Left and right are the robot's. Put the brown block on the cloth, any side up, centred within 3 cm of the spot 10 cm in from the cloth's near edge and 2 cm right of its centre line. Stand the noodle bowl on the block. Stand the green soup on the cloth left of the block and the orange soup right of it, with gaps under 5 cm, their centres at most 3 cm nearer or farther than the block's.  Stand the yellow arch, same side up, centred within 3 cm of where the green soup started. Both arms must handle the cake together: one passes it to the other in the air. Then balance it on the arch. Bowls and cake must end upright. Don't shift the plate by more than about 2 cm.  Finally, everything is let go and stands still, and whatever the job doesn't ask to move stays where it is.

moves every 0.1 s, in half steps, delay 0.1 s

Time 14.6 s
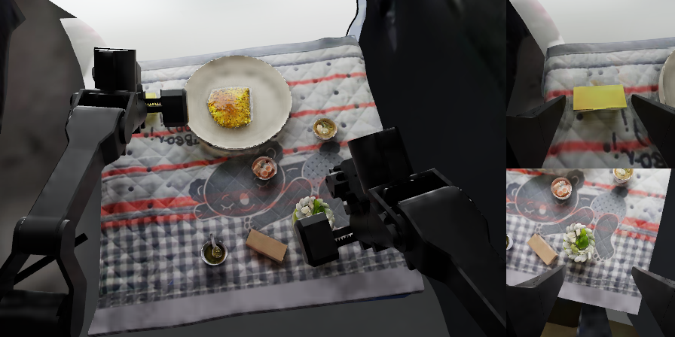C565 R530669308488594531594501535081 L449687371497575565600500505082

R456512517500488500500 L500502504
R479504508
R494500503
hold
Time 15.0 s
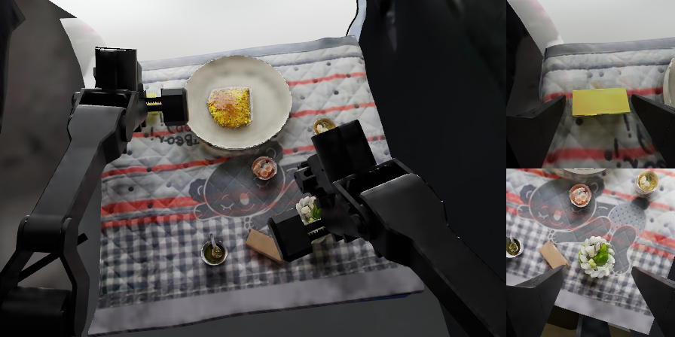C565 R525671310486594531592501539081 L449688372497576565600500505082

hold
hold
hold
hold
R498518504 L500502500500502500466
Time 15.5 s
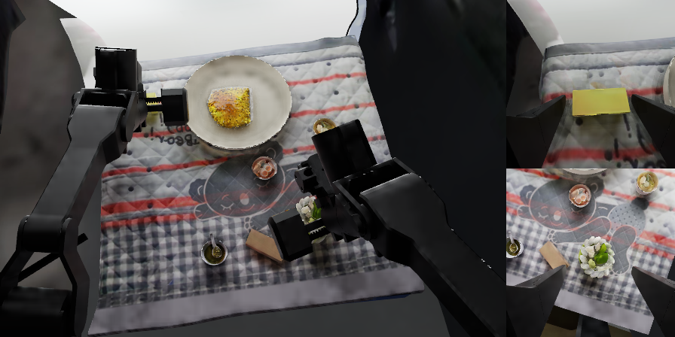C565 R525671311486594531592501539081 L449688372497576565600500505082

R493536509 L500500500500502500466
R493552511 L498498500500500500480
R492556513 L498498500500500500494
R495548509 L500480498500500500494
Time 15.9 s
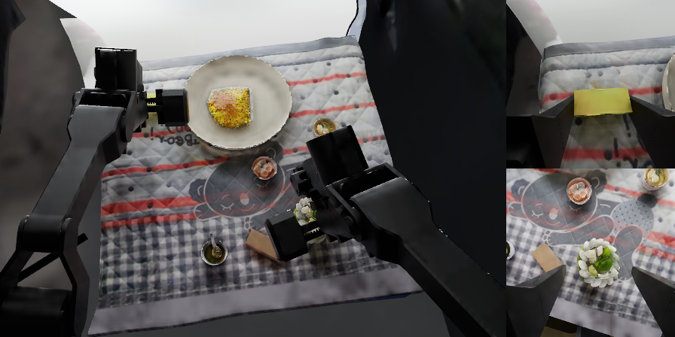C565 R524679313486594531592501539081 L450688372498576565600500503055

R497536508 L500462496500500500494
R498518504 L500458468500502500504
R500506500 L501466440
L501488405500506500500
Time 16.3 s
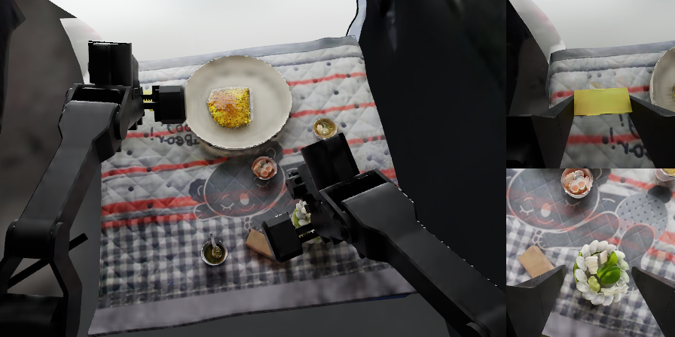C565 R523684314486594531592501539081 L449681366498576565600500503055

L506498386500508500500
L507506378500510500500
L505502378500508500500
L505504376500508500500
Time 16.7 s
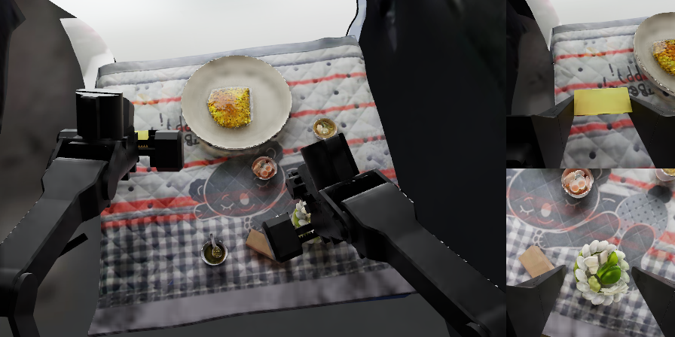C565 R523684313486594531592501540081 L451680339502576565600500496055

L507502376500508500500
L505504378500510500500
L505504378500510500500
L507512392500508500500
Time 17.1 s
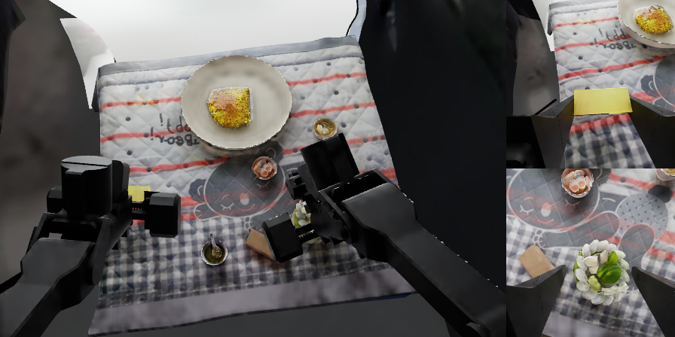C565 R523684313486594531592501539081 L452680317507576565600500490055

L505520404500506500500
L501526444
L501528476
L498526496
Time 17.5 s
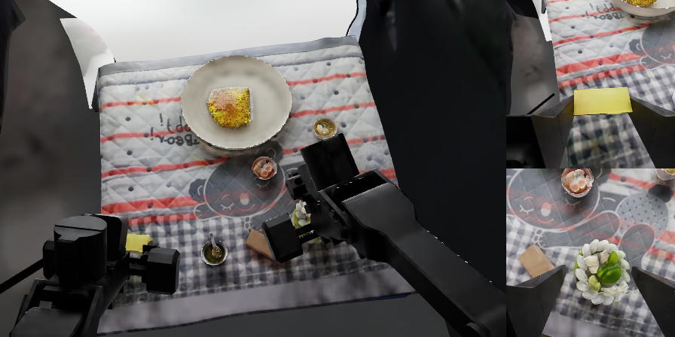C565 R523684313486594531592501539081 L452684305508575565599500487055

L498526498
L498514500
L500504500
hold
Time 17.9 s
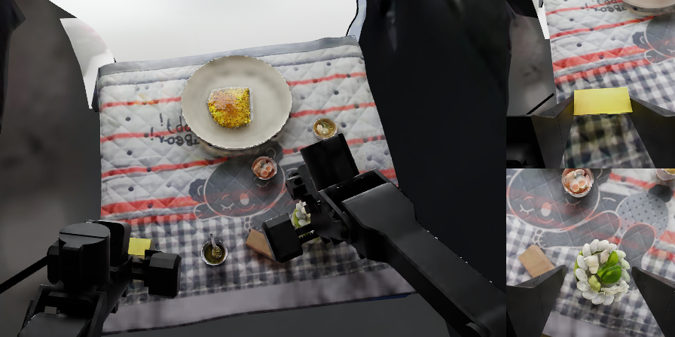C565 R523684313486594531592501539081 L452688304509575565599500487055

hold
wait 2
R500498502500500500469 L498500500500500500532
R500500500500500500469 L500498502500500500532
R500500500500498500482 L500500500500500500521
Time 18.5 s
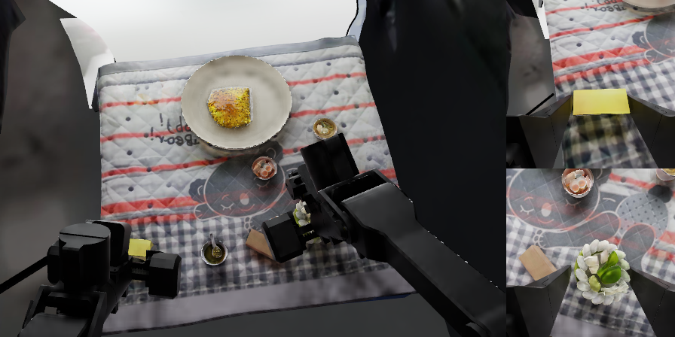C565 R523684313486594531592501539061 L452687304508575565599500488086

R502500500500500500490
R502480500500500498490
R504460500500500498490
R502446500500484500490 L499486492
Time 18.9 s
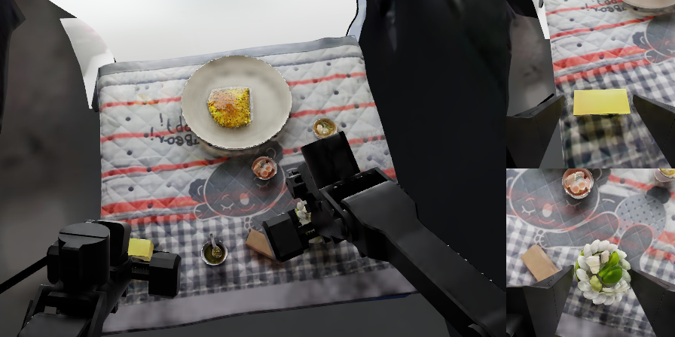C565 R523680313486594531592500539061 L452687304508575565599500487086

R500444498500472500490 L498468484
R493458493500450500490 L509448475502504500500
R489476489500434500490 L520438470506510501500
R486488486500424500490 L553446474514524498500
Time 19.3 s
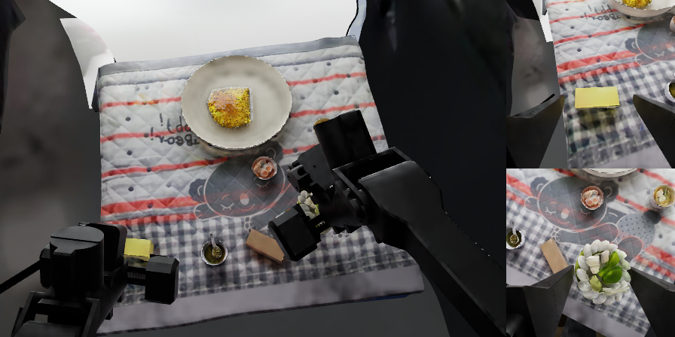C565 R523672312477594525575501566061 L454678300510574566599500485086

R484490486500422498490 L583458482523536497500
R484492486500422498490 L612468489529546491500
R486492484500420498490 L622474492531550490500
R486494486500420498490 L628478493530552485500
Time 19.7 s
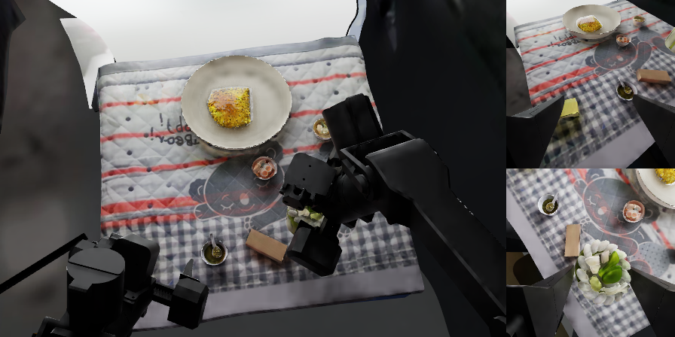C565 R520670309468594509530501595061 L474671298534560572590500457086

R486492484500422498490 L627478495530552483500
R486492486500422500490 L620482494526548481500
R486492486500422500490 L610484493522544481500
R486492486502422500490 L581486496516532484500
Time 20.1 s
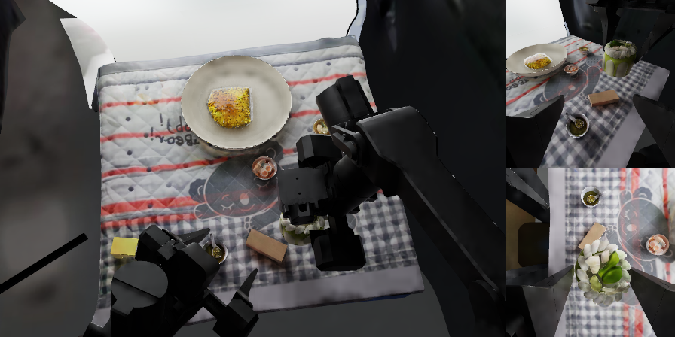C565 R517668307467594491476501597061 L498668297564541565571501430086

R488492486502426500490 L557490497509524489500
R491494489500442500490 L526496499505510495500
R495496493500458498490 L510498499
R496500498500480498490
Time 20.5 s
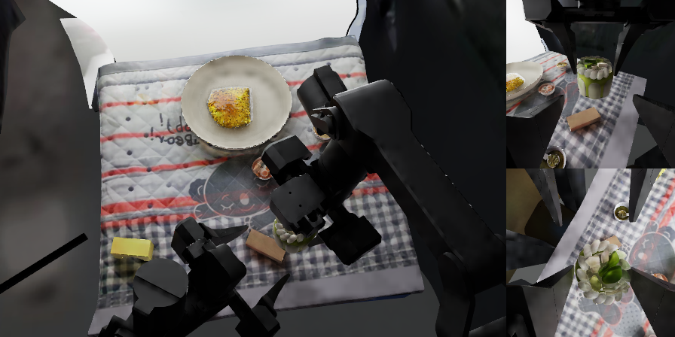C565 R515667304473594478437501578061 L505666296573534560564500423086

R500500498500494500490
hold
hold
hold
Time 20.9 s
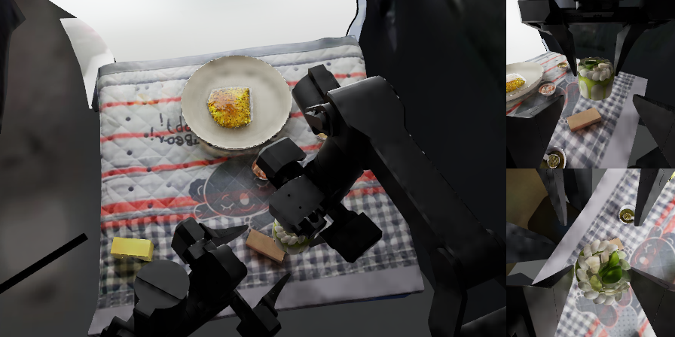C565 R516667304474594477437501577061 L505666296572534560564500423086

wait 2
L511504507
L522510517
L533512528
L539514531
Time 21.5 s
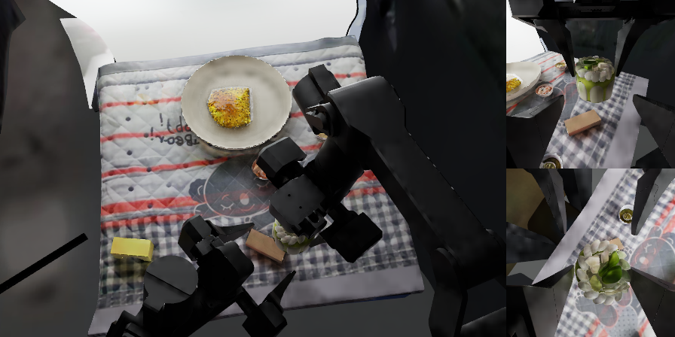C565 R515667304474594477437501577061 L510669300573534560563500423086

L539514531
L537512531
L525508525
L518508518
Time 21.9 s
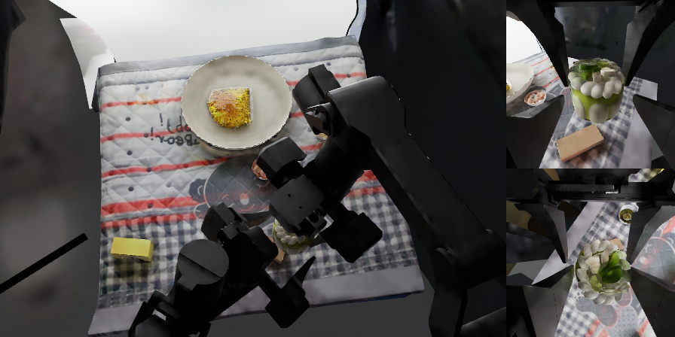C565 R515667304474594477437501577061 L516672304572534560564501423086

L511504509
L503500504
hold
hold
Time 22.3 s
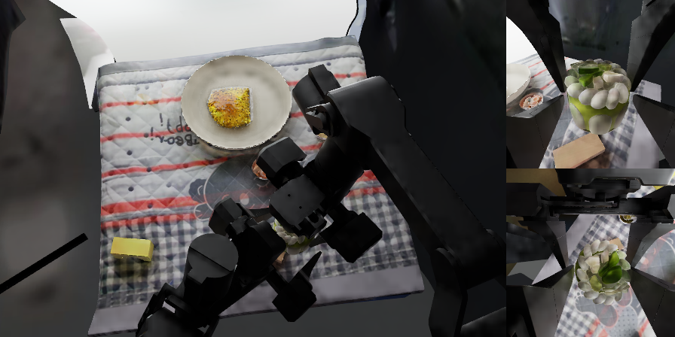C565 R515667304474594477437501577061 L517672305573534560563501423086

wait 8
L500498500500502500466
L500498500500502500466
L500498500500500500480
L502498498500500500492
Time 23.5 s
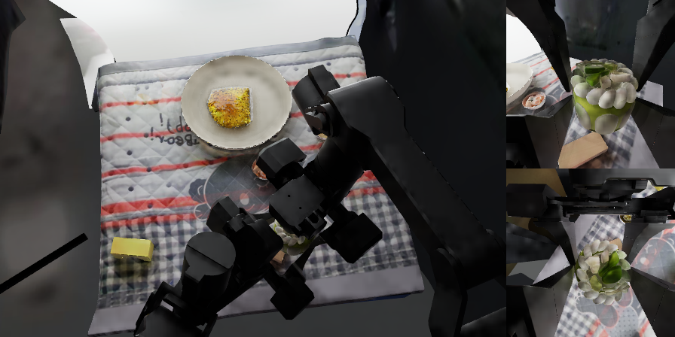C565 R515667304474594477436501577061 L517672306572535560564500423060

L502500498500500500492
L502498498500502500492
L504500497
hold
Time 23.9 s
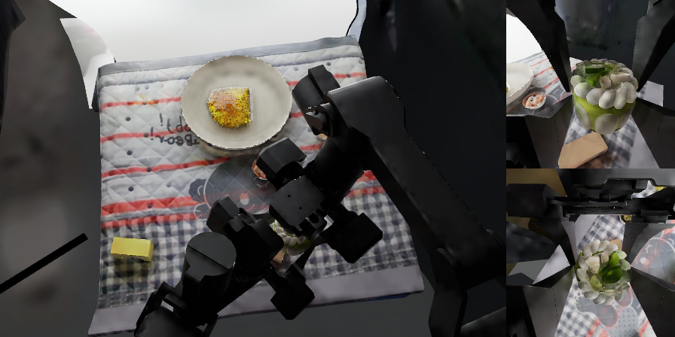C565 R515667304474594477436501577061 L517672306572535560564500423060

hold
hold
hold
R500500502500500500525 L502498498
R498498502502500500525
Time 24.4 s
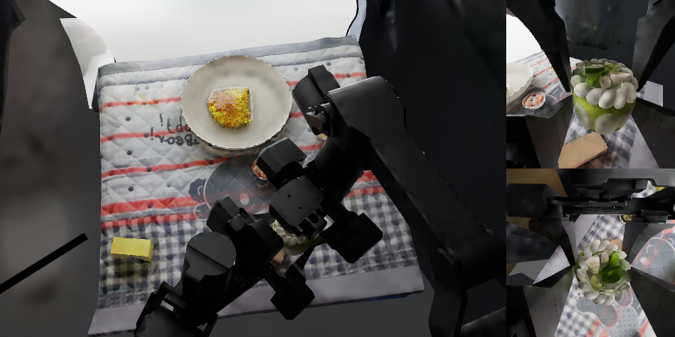C565 R515667304474594477437501577067 L517672306572535560564500423060

R511494511500500500518 L487500488
R526490517 L472502483
R540490539500520500500 L449504476500494500490
R544494556500540500500 L433504472500490500490
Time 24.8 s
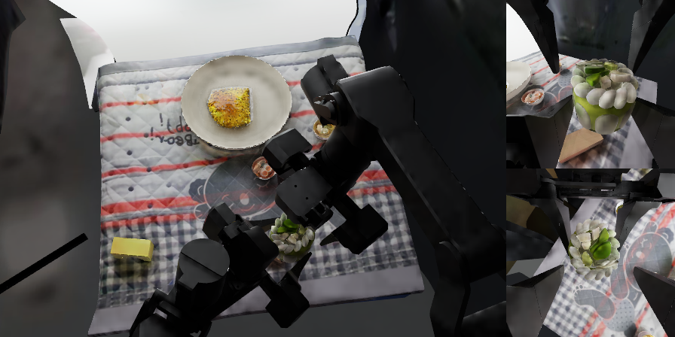C565 R519665308473594479439500579086 L513672302573535559563500423060

R540506569500564500500 L407504483500476500490
R536512571498578500500 L394504497500466500490
R532518572498582500500 L384504508500458500490
R530518572498582500500 L383504514500456500490
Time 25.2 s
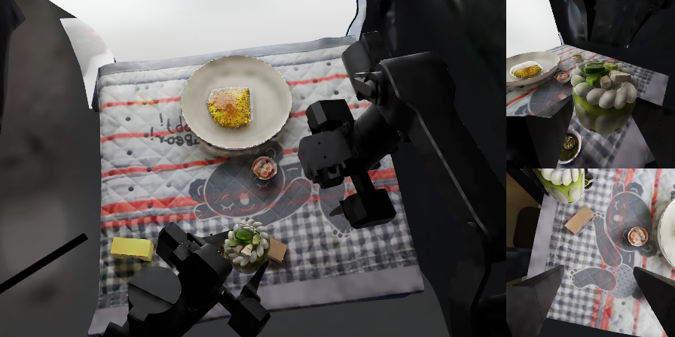C565 R527667325466594497493501600086 L490673301557535575580500440060

R526520572500582504500 L385504514500454500490
R524520569499582506500 L383504514500454500490
R522522571501582510500 L384502512500456500490
R518526569503582512500 L383504514500456500490
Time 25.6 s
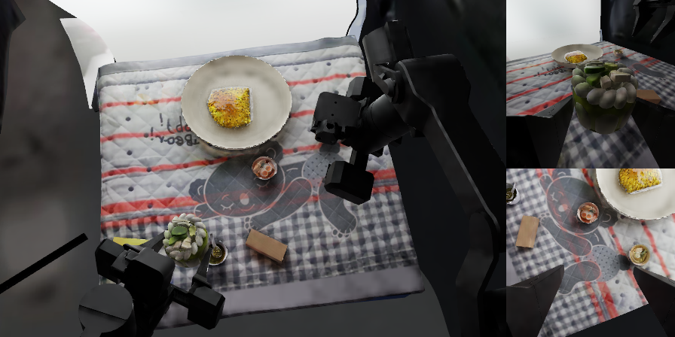C565 R532671340467593518548500588086 L468674303531535588594501467060

R516526566505578511500 L396508512500460500490
R515524562505576509500 L408510509500464500490
R512520548503558506500 L441520505500478500490
R508516533503542504500 L469528504500488500490
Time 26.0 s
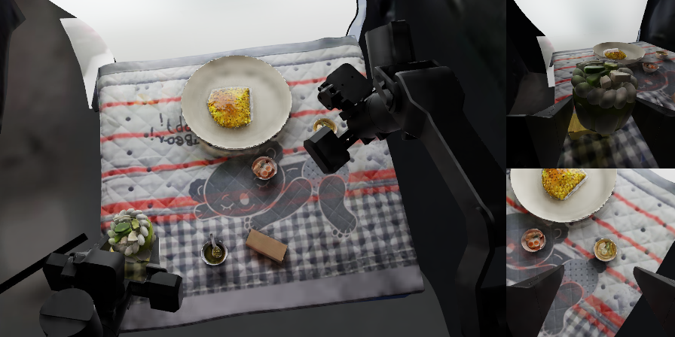C565 R534675351475590535583501556086 L453676305513535593599501486060

R504510515502520502500 L488518501
R502506502 L494506499
R500504496 L496502500
R500504498 L496500502
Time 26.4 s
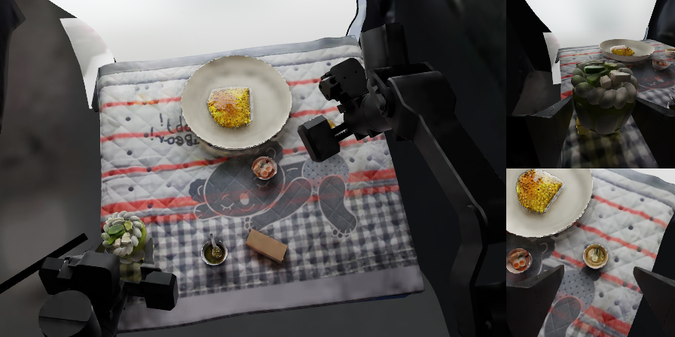C565 R535676353477590538586501551086 L452678305512535593599501487060

R502502498 L496500500
hold
R500504498
R500504498 L496500502
R500504498 L496500500
hold
R500504498
R500504496
R500504496
R500506496
R500502498
R500504496
hold
hold
hold
R500504498
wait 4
R495518507500500500480 L500510500
R492532515500500500480 L500518502
R490548519500500500492 L502522500
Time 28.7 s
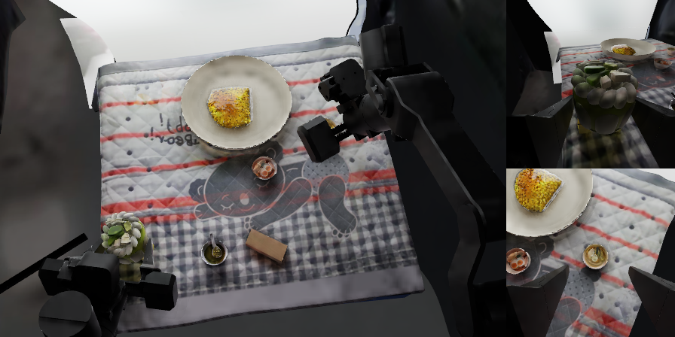C565 R534680354477590537586501552062 L452680305512535593599501487060

R485552522500500500508 L502522500
R490544519 L502514500
R490532513
R497514508
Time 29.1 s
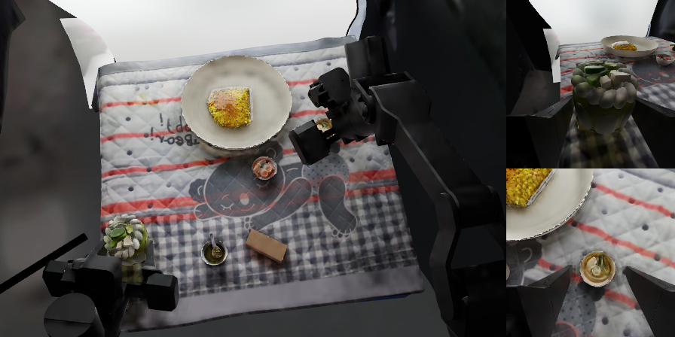C565 R532688357477590537586501552066 L452682305512534593599501487060

R500504502
hold
hold
hold
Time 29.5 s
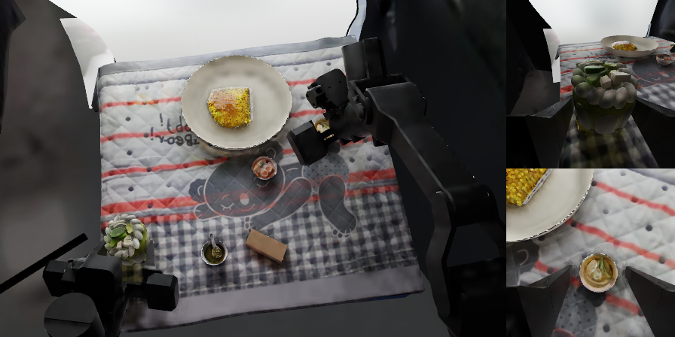C565 R532689357477590537586501552066 L452682305512534593599501487060

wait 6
R500500500500500500464 L500500498500500498527
R500500500500500500464 L500500500500500498527
R500500500500498500478 L500500500500500500520
R500500500500500500493
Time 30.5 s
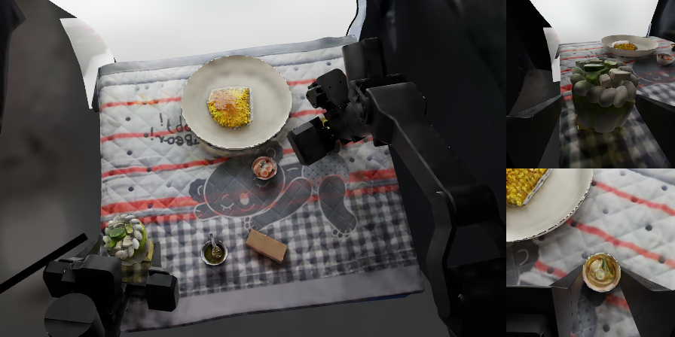C565 R532689357477590537586501552037 L452682305511535593599500488087

R500480500500500500493 L500494486
R498466496500500500493 L496490469
R497460473502502500490 L491476457496500502500
R494468449500504500490 L486464450494498501500
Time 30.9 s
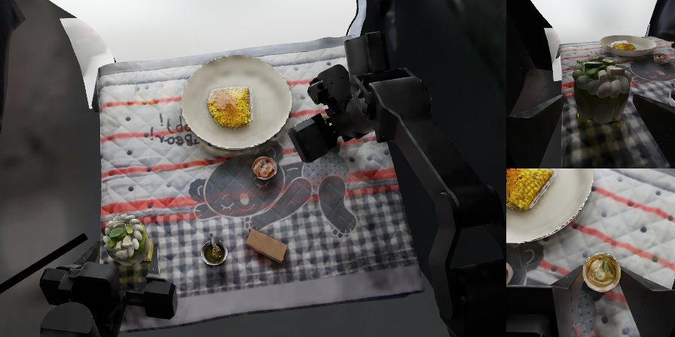C565 R532683355477590538586500551037 L451679300511534593599500488086

R488486416498506500490 L475444457484496502500
R486498396500508500490 L467424470475492503500
R486504383500510500490 L462414479468490502500
R488504384500510502490 L462410481466490502500
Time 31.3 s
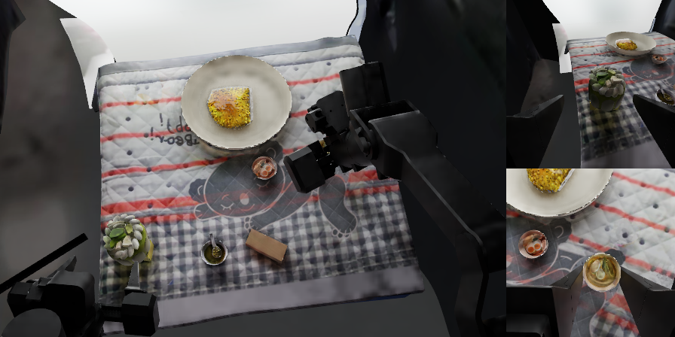C565 R529681333480590538589500546037 L444665293505553585600500494086

R488504384500510502490 L467424486474494501500
R486502385500510500490 L479446489482496502500
R487514404500508500490 L490474497492498501500
R491522422500506500490 L498490500
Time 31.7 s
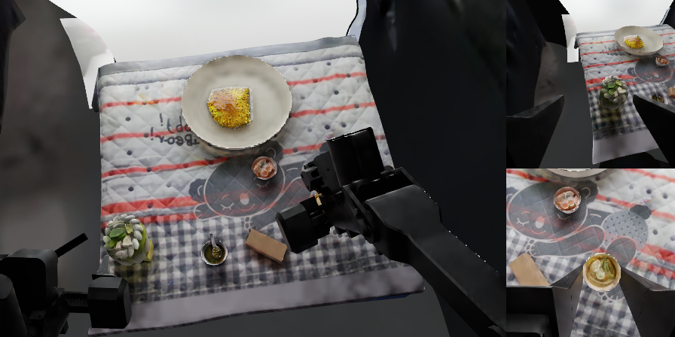C565 R526683312482590540591500540037 L440655292503562578600500496086

R497528457
R498526484
R498522498
R500522500
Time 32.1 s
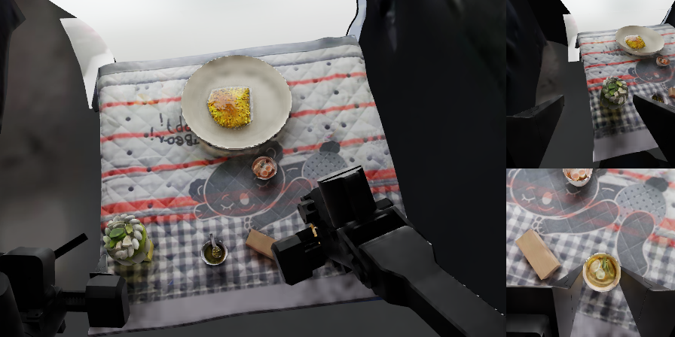C565 R526687308482590540592500540037 L440656292503562579600500496086

R500514500
R500506500
hold
hold
